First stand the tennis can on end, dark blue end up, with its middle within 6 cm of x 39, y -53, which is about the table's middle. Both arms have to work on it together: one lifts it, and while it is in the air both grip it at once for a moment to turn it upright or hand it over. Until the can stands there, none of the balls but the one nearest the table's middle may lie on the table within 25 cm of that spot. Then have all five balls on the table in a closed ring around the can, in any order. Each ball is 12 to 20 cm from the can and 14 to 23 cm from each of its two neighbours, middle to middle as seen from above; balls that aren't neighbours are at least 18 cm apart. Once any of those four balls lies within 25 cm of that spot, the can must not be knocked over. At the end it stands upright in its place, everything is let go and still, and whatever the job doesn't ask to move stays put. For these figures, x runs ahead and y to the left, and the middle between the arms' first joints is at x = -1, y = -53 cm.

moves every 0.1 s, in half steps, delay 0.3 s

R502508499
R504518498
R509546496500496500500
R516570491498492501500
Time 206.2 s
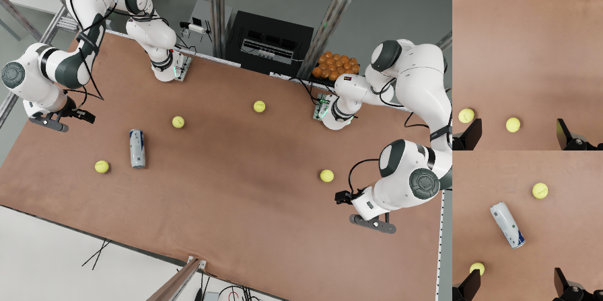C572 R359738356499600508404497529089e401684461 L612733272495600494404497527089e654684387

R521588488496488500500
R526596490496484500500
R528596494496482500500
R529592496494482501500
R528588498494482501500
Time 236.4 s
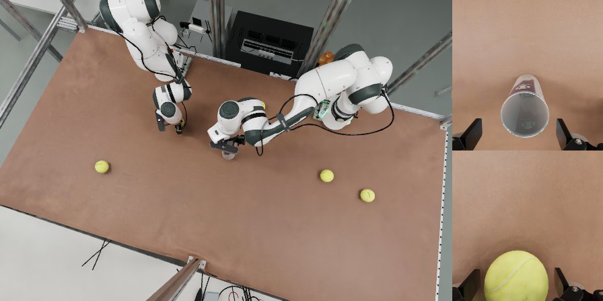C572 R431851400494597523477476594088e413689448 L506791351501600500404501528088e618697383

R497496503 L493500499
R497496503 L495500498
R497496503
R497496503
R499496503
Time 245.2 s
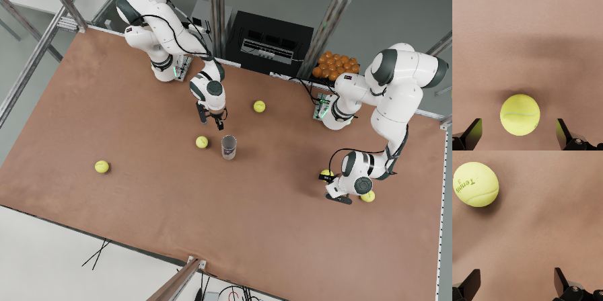C572 R492831396500600500469500595088e426688456 L637833314503597524403497526088e655686381

R586506540503494501500
R588510539504494500500
R589512537505494502500
R587510537505494502500
R587508537504494505500
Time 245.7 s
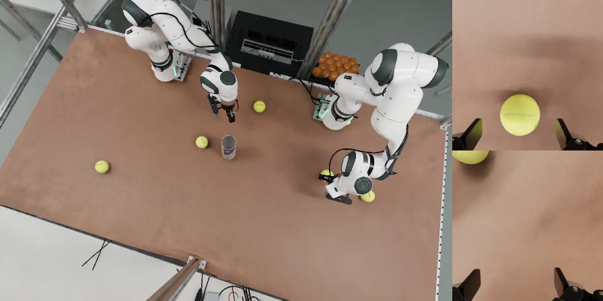C572 R508830405501600498466502594088e431689456 L637833314503597524403497526088e655686381

R588508539504494505500
R588506539504494505500
R587506537504494505500
R586506536504494505500
R580506532502496505500
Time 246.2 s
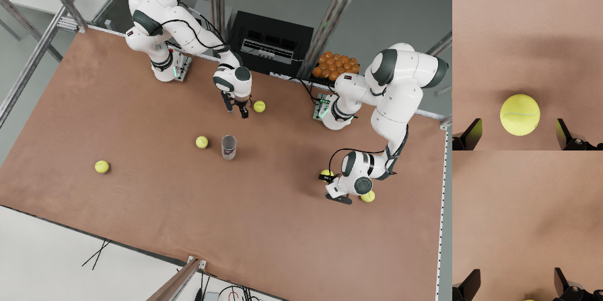C572 R526832412502600498463502593088e438694451 L637833314503597524403497526088e655686381

R569506526502496505500
R557506520502498505500
R534504511502498505500
R526502508502498505500
R520500506501498506500
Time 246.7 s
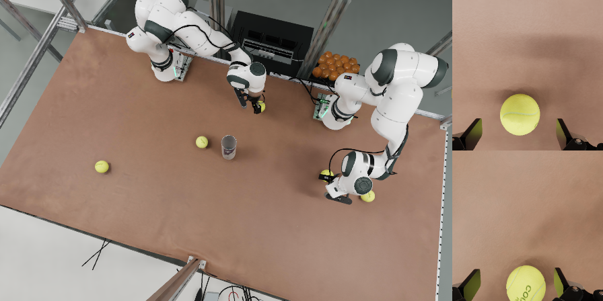C572 R541833418503600499460502592088e445699448 L637833314503597524403496526088e655686381

R519498507501500506500
R518498510501500506500
R517498508501500506500
R514498507501500506500
R514498507502500505500
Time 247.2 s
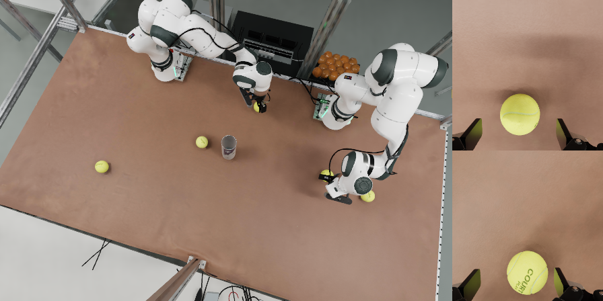C572 R547834420503600500460501592088e449702447 L637833314503597524403496526088e655686381

R512498508
R507498506
R502498504e510502508
R496496502e509500509
R495494502
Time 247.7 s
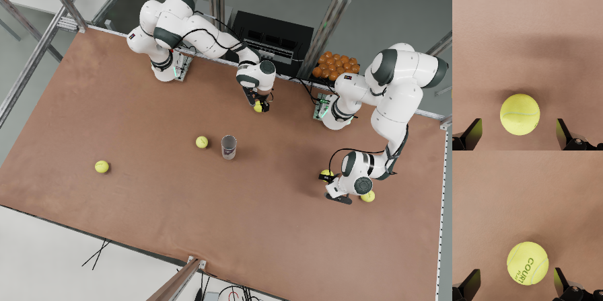C572 R550834421503600500460501592088e451703447 L637833314503597524403496526088e655686381

R497492508
R495492509
R495492509
R497494508
R498496505
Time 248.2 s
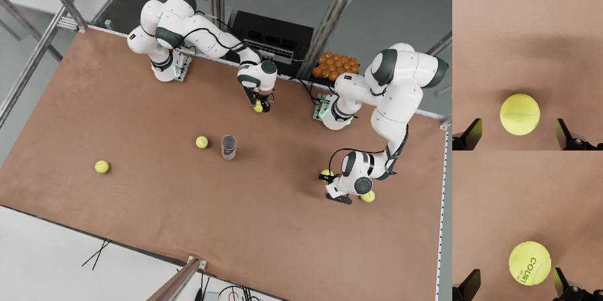C572 R550835421501600499460502592088e452704447 L637833314503597524403496526088e655686381

R497496503
R496498502
hold
hold
hold
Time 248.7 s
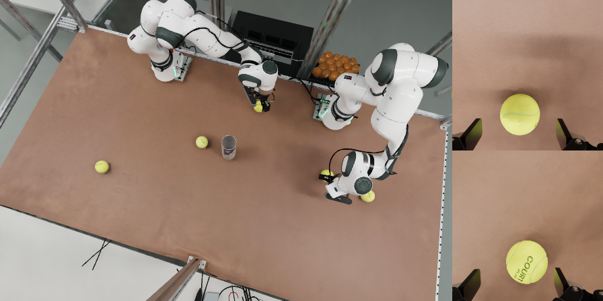C572 R550834422500600501460499592088e452704447 L637833314503597524403496526088e655686381

R497498499
R497498499
R497498499
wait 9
R499516512 L507516515499500498500
R502532523 L514532527500500496500
R502552523 L517554532
R508564518 L514564527498500495500
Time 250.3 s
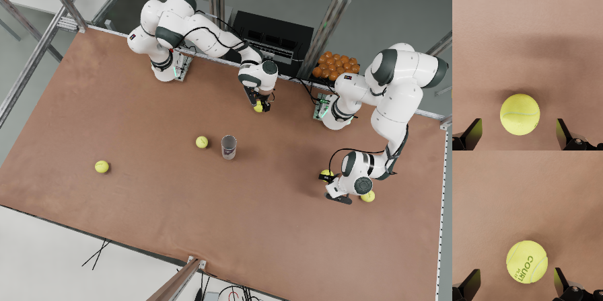C572 R550834422500600501460499592088e453704448 L637833314503597524403496526088e655686381

R514570511 L513568518498500495500
R520560504e533530496 L510556507498500495500
R520556500e534530498 L506552499
R522548499496502495500 L504546494
R523544503 L504544494
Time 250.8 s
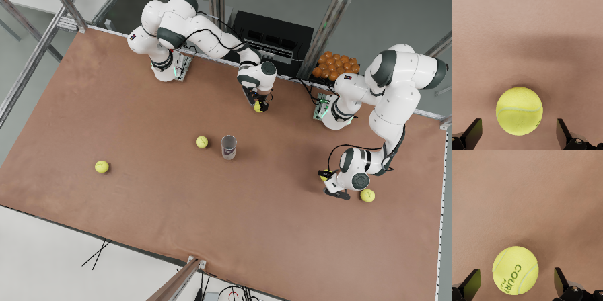C572 R548841425498600502459498591088e454705448 L640841321504597525403497526088e654686379

R522540505 L502542495
R521540504 L501540497
R521540502 L501538497
R522540501 L499538498
R522540501 L498538496
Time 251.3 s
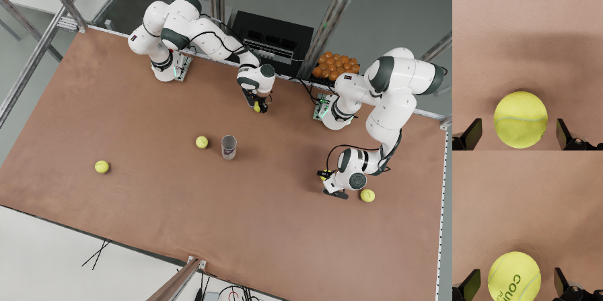C572 R548846425498600501458499591088e457707448 L640846322505597525403498526088e653688375

R522534501e527524501 L498532496
R522530501e524522505 L496526495
R522524501 L496522495
R524520505 L495518494
R523520503 L495518494
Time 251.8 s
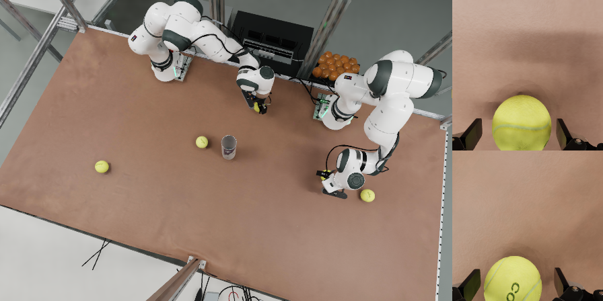C572 R548849424498600500459499591088e458709448 L641849322505597525403499526088e652689373

R523518503 L495518494
R521518502 L496516495
R516516502 L498512496
R513510499 L498506496
R508504499 L499502494
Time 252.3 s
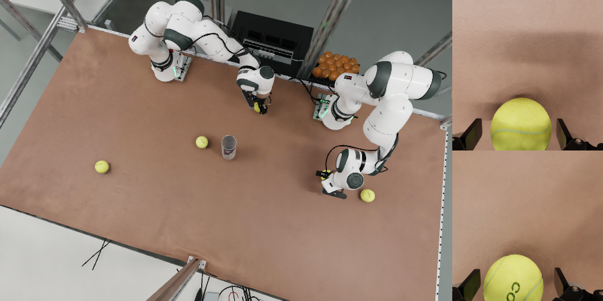C572 R549850425500600500458500591088e460709448 L641850322505597524404499526088e651690372

L499498494
R500496500 L499496494
R496496500 L500498496
R496496500
R494496501
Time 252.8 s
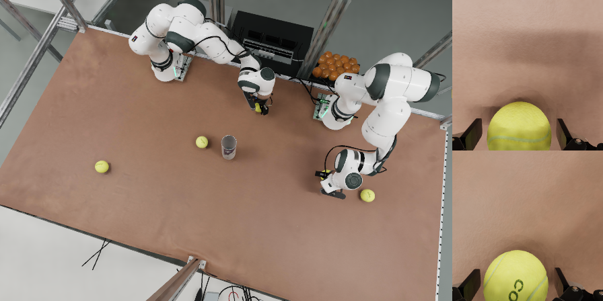C572 R551852425501600500459500591088e461711448 L640851321505597524403499526088e651690370

R494496501
R494496501
R494496501
R494496501
R494496501
R494496501
R494496501
R494496501
R494496501
R494498501
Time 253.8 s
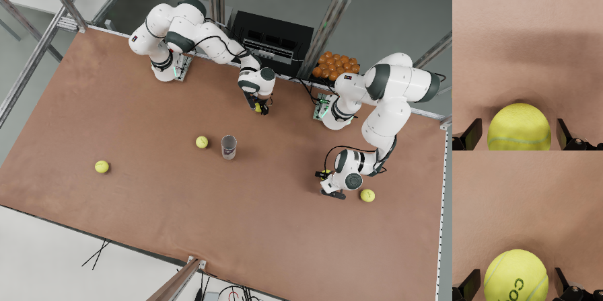C572 R551852425501600500460500591088e461711448 L640851321505597524403499526088e651690370

R496498500
R496498500
hold
hold
hold
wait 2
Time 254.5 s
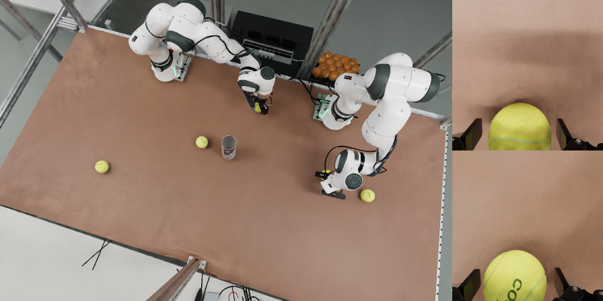C572 R551851425500600500459500591088e461711448 L640851321505597524403499525088e651690370

R499502498501500502460 L501500502500502500460
R501502497500500500460 L501500502500502500460
R501500497500500500460 L501500502500502500460
R504500498500500500460 L503498501500502500460
R500500500 L500500500
hold
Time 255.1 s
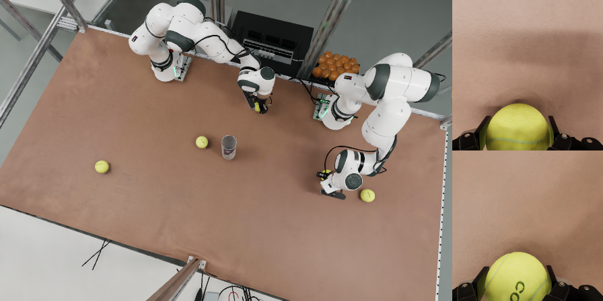C572 R550851425500600500459500591068e461711448 L640851321505597524403499526068e651690370

hold
R500500500500500500514 L500500500500500500514
R500494500500500500460 L500488500500500500460
R500488500500500500460 L500474500500500500460
R497474499500500500460 L496446500500500500460
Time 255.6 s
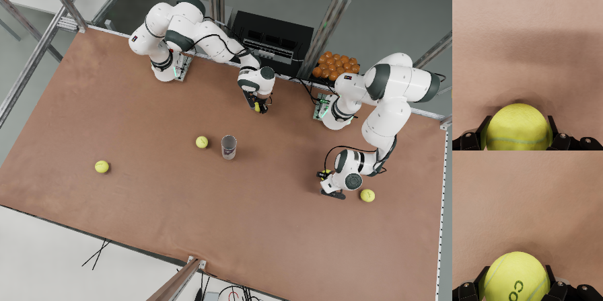C572 R550851425500600500459500591068e460710448 L640851321506597524403499526068e651690371

R495462498500500500460 L491418500498498501460
R486456493500500500460 L471402498496498502460
R477454488502500499460 L454394501492498501460
R467460484504502498490 L432408504492498501490
R461466482 L416424507490498502490
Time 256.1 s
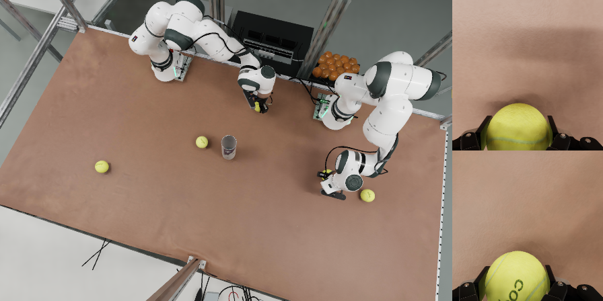C572 R550847424499600499459501591068e459708449 L639845321506596526404499526068e652689374

R459474483506502499490 L407444509492498501490
R460478485506502499490 L402458507493498503490
R461482487508504499490 L400468506493498503490
R461484487507504497490 L395474506494496505490
R460486485507504497490 L392478505494496505490
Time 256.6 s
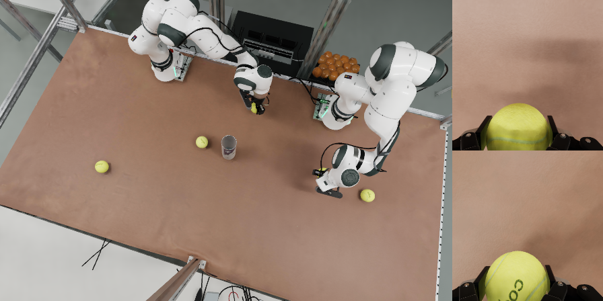C572 R543842418499600497463502593068e454704450 L626834320506598521404500527068e653685384

R462488484506502495490 L390484504494496507490
R466488483506502495490 L389490502494494507490
R468490482506502493490 L388496500494494507490
R469492479506502493490 L385502499496494506490
R470494478506502493490 L385506497494494507490
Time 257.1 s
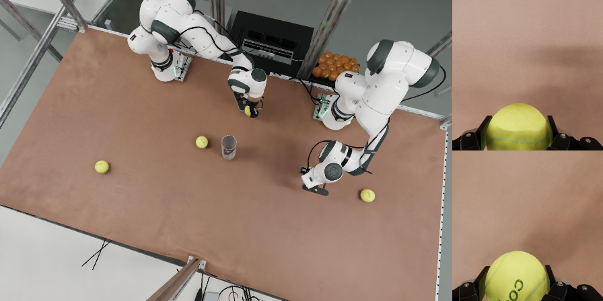C572 R534840412497600498467501594068e449701449 L609830321506599516404502528068e649685385

R470494476505504491490 L382508496494494507490
R471496476503504492490 L384508495494494507490
R471496476503504492490 L384506495494496507490
R469496475503502492490 L385506493494496507490
R471498474503502492490 L387506492494496505490
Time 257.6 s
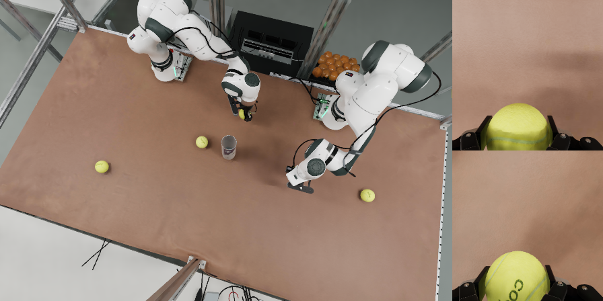C572 R526840407497600499471500596068e445699449 L590829321505599512404502527068e644687383

R470498472503502492490 L387506492494496505490
R470500472503504492490 L388506491493498503490
R472502473503502492490 L388506489493498503490
R472504473503500492490 L388506489493498503490
R472508473502500490490 L388506491493498503490
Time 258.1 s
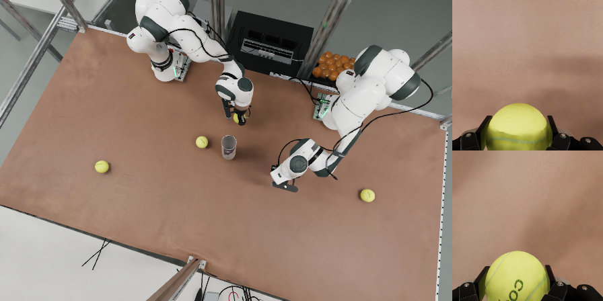C572 R518840401496600499475500597068e442697448 L571829321503600509404500527068e637690379

R474512472502498490490 L389510493493498503490
R475516474503498492490 L389512493492498501490
R481524478503496492490 L391516492492498501490
R486532480503496492490 L390520495494498501490
R499538487500496491490 L394530493
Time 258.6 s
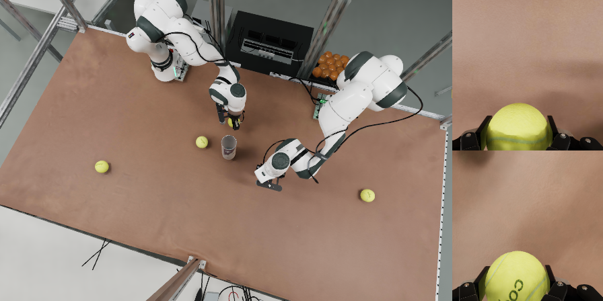C572 R510843396496600499477500597068e440697446 L553830320501600504404500527068e629695375

R507540492503496492490 L396538494496498502490
R515536493501496493490 L407552494
R519530494501496493490 L420560492
R520522491501496493490 L439552492
R520518491501496493490 L456552491
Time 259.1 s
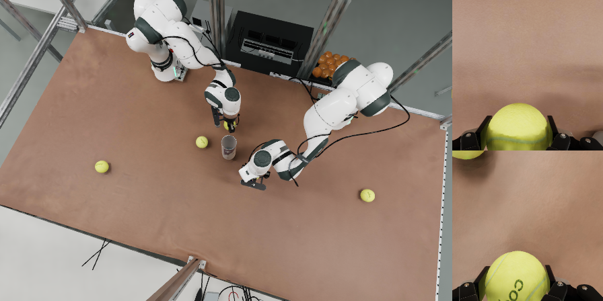C572 R506847394497600500478499598068e440698444 L535835320500600501404499526068e620702370

R520516491499496494490 L470546492
R522516490499496494490 L479540492
R520516491499496494490 L481536493
R520516491499496494490 L481530493
R520516491499496494490 L481522493494498501490
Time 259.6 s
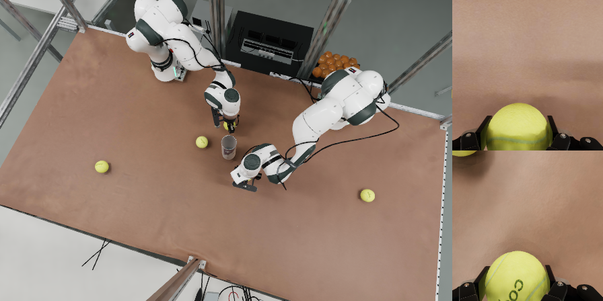C572 R506848394497600500478499598068e440699444 L529845320501600503404500526068e613710366

R520518491499494494490 L482516495494498501490
R516520493500494496490 L482514495495498502490
R513518494 L485514496
R511512495 L487514495
R511508495 L489516494
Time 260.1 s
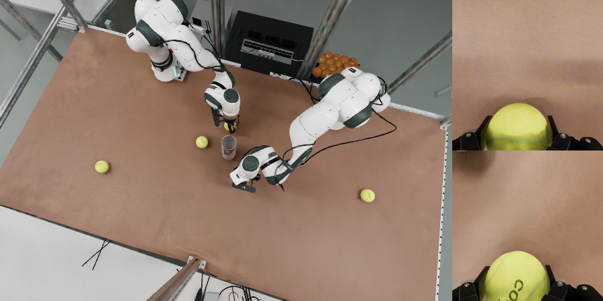C572 R507850394499600499477500597068e441699443 L528849320501600503403500526068e611713365

R510508493 L487516495
R510508493 L487512495
R510508493 L487508495
R510508493 L487504495
R510508493 L487504495
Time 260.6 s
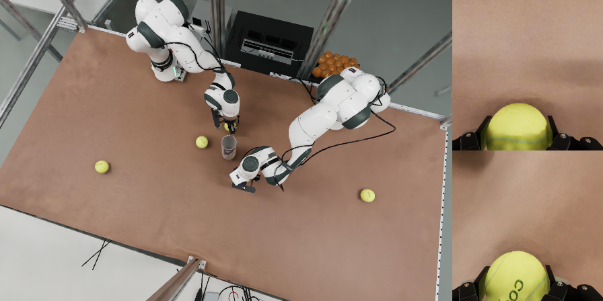C572 R507851394500600500476500597068e441700442 L528851320501600503403500526068e611714365

R510508493 L489504496
R510508493 L490504498
R510508493 L495504498
R510508493 L497504499
R510508493
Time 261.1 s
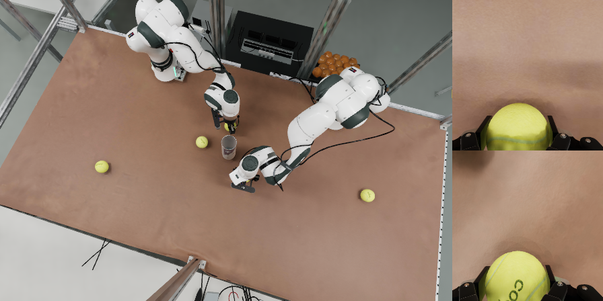C572 R507851394500600500476500597068e441700442 L527851319500600501403500526068e610714365

R511508495
R505504498502500499521 L500502500500500500521
R500502500502500499521 L499500498500500500521
R500488500502500499521 L499488498500500500521
R500476500502500499516 L500478500500500500514
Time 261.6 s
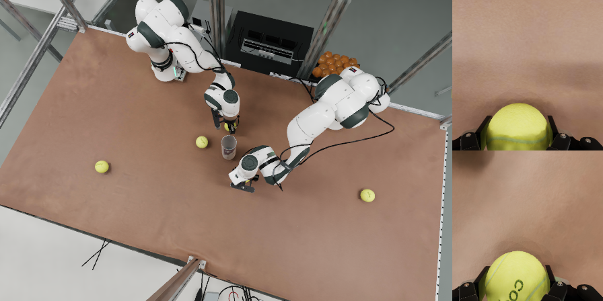C572 R507851394500600500476500597068e441700442 L527851319500600500403500525068e609714366

R501448502 L503450501
R501418502 L505424502
R483398497 L520404504
R463390497 L535392509
R435404492 L559398509505502496500
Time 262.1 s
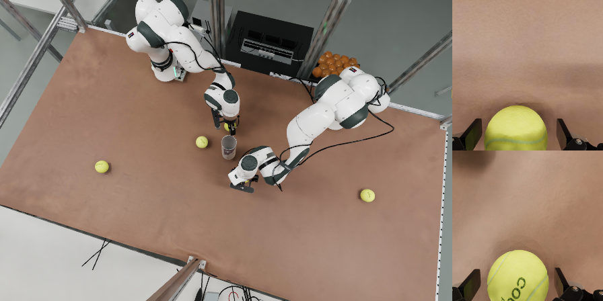C572 R508848393500600499476501597088e440699444 L525850318498600499403498525089e610713366

R413424491 L584412511506502495500
R398448493 L604432512507502497500
R395462495 L616448514510502498500
R396472494 L619458516511502500500
R397476491 L616464520511502500500
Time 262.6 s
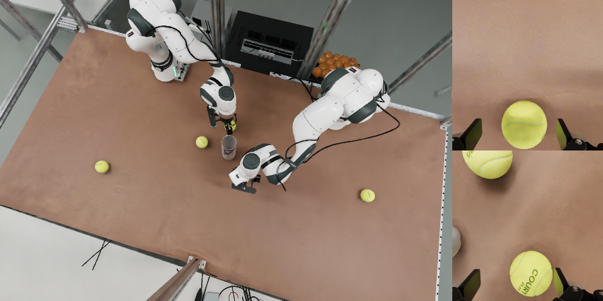C572 R499834387501600498476502597088e433692450 L529836314499600497403500524089e615707368

R398478489 L613468522510502502500
R398480487 L608470521511502504500
R399482486 L607472522511502504500
R401482485 L608474520511502504500
R403484484 L606476520509502505500
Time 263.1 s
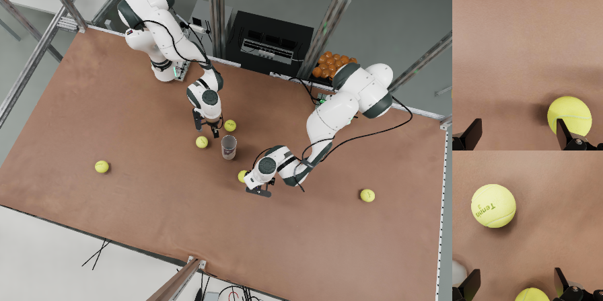C572 R481833382499600500476500597088e426689453 L547834311501600500403501524089e624700370

R405484484 L605478519509502505500
R405484484 L605478519508502503500
R407484483 L605478519506500504500
R407484483 L604478517506500504500
R407486483 L605478519507500506500
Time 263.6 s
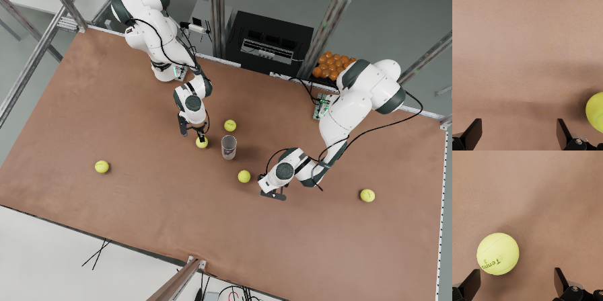C572 R463833376499600501476499597088e422688453 L564834309501600504403500523089e631696371

R409486484 L605478519507500506500
R411486483 L604476517507500506500
R411486483 L602478518506500504500
R413486482 L600478518504498505500
R412486480 L599478519505498506500
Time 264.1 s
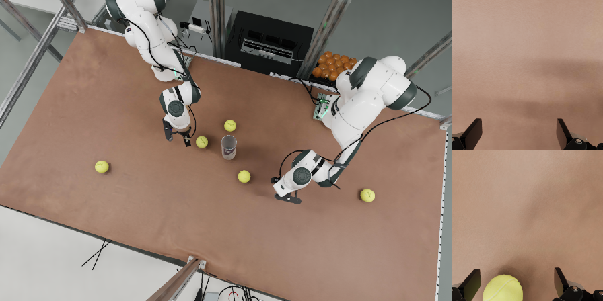C572 R445833371499600501476499597088e417687453 L581834306501600506402500522089e637693372

R413488478 L599478519505498506500
R415488477 L599478519505500506500
R416490474 L597478520505498506500
R416490470 L595480521505498506500
R416492465 L592480520502498505500
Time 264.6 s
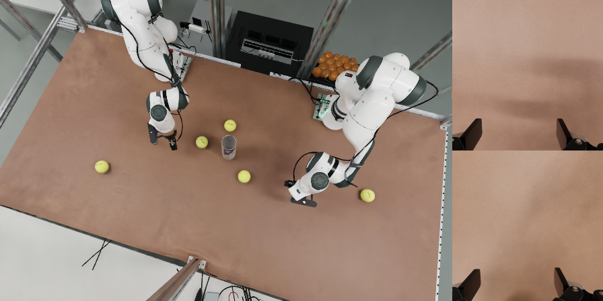C572 R427833366498600501476499597088e413687452 L598834303501600508402500520089e643691373

R417496463 L592480520502498505500
R417500463 L590480521503498507500
R419504462 L590480521503500507500
R417506463 L590480521503498507500
R417506463 L588480520503498507500
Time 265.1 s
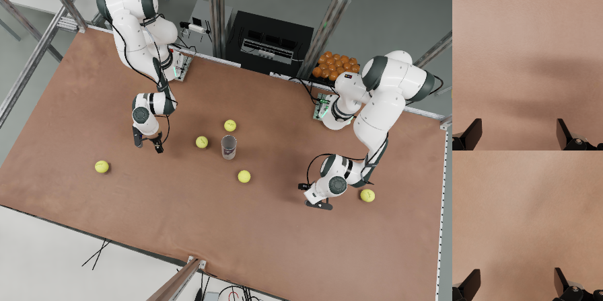C572 R409832361498600499476501597088e410688450 L614835300501600509402500517089e648689374

R417506463505500496500 L586482520503498507500
R417504463505500496500 L584482521503498507500
R417504463505500496500 L584482521503498507500
R417504463505502496500 L582482522501498508500
R417504463504502494500 L582480520501498508500
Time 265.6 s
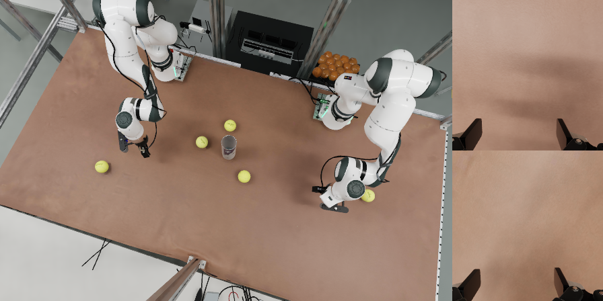C572 R392833355498600498475501597088e405690446 L632835297501599510401500515089e652689374

R417504463504502494500 L582480520501498508500
R417504461504500494500 L579480519501498508500
R417504461504500494500 L579482519501498508500
R417504461506500493500 L576482518501498508500
R417504461506500493500 L575482516501498508500
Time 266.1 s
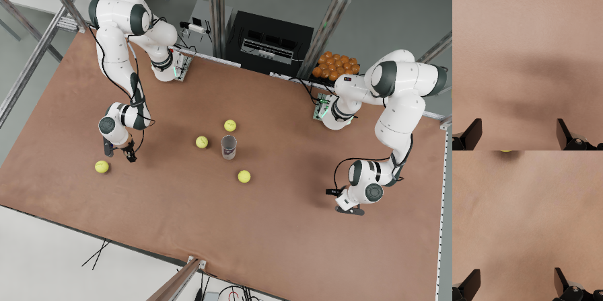C572 R374833349498600498476501597088e401694440 L649836295501599511401500512089e656689373

R416504459504500494500 L575484515501498508500
R415506457504502494500 L575484510501498508500
R418506458504502494500 L574486508501498508500
R418506458504502494500 L572488505503500507500
R417506456503500492500 L572492505503500507500
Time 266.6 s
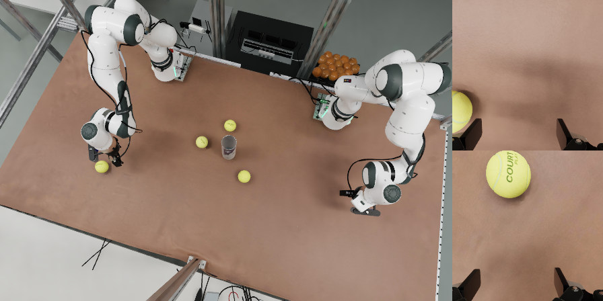C572 R357833343497600499475500597088e395699435 L665835294500599510400499510089e660689373

R422504458501500493500 L568496505505500506500
R430504461501500493500 L559498504506500508500
R443504466501500493500 L546500505506500508500
R467502475503500492500 L526498508504502509500
R475502478503500492500 L516498510504502509500
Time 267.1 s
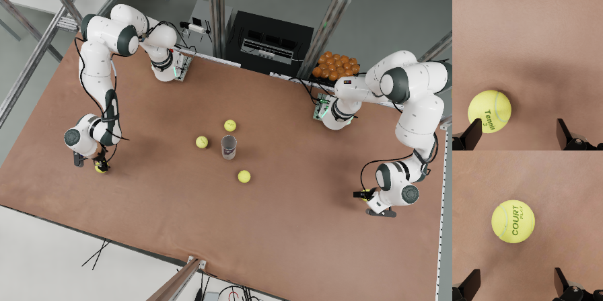C572 R340834337497600499476500597088e389705429 L681834292501600509400500508089e663689372

R478500481501500493500 L511496510504502509500
R479498483501502493500 L511496510504500509500
R480498485501502493500 L510496513504500509500
R482498489501502493500 L510496513504500509500
R483500488501500493500 L508496514504502509500
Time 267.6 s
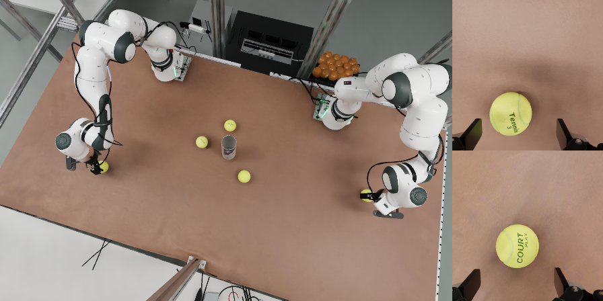C572 R334835334497600499475500597088e386709426 L688835291501600510400500508089e665690369

R486500489501500493500 L506494513505502511500
R486500489503500492500 L506494513505502511500
R491500489502500490500 L501494513504502509500
R494498492500500491500 L496496515504502509500
R499498492501502493500 L491496515504502509500
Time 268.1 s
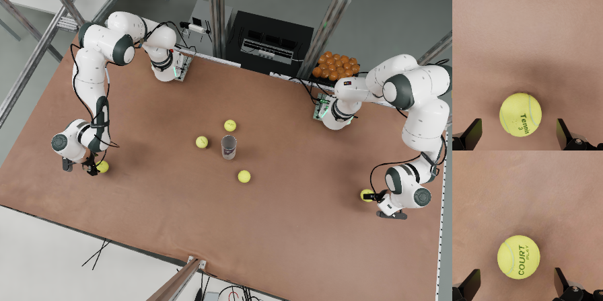C572 R330835333497600500476500597088e384711425 L691835290501599510400500508089e665691368

R502498495501502493500 L490496516502502510500
R505498496501502493500 L490494516502500510500
R505498496501502493500 L490494516502500510500
R503498497501500493500 L491494515503500507500
R500500496 L494492511502502505500
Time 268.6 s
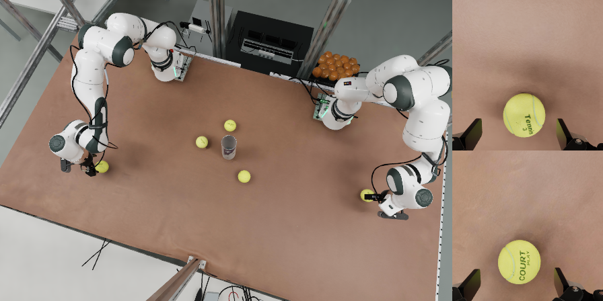C572 R329835332497600500476499597088e383712425 L692835290500599510400500508089e666691368

L494492505
R503502497 L495492502
R505502498 L495492502
R506500499 L495492502
L495494502
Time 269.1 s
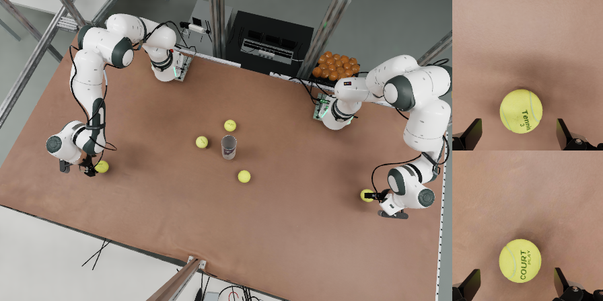C572 R328835332500600501476499597088e383713424 L691835292497599512400496509089e666691368

L496496502
L497498503
L500500504
L500502504
L500502504
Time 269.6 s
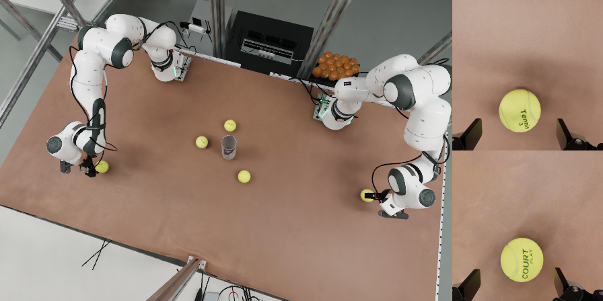C572 R329835331501600501476500597088e382713424 L691834291497599512400496509089e666691369

L499502503
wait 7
R502508504 L503512501
R502518504 L506522504
R501542506 L507544506
R501560506 L507560506
R500570504 L508570503
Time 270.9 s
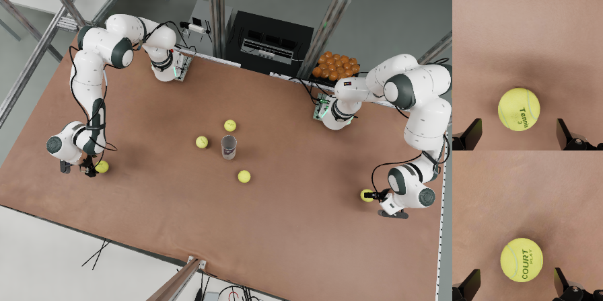C572 R329835331501600501476500597088e382714424 L691835292497599512400496509089e666691368

R497560499 L508560499
R496554495 L508558494
R495546494 L506552493
R494542492 L505548491
R494538492 L505544491
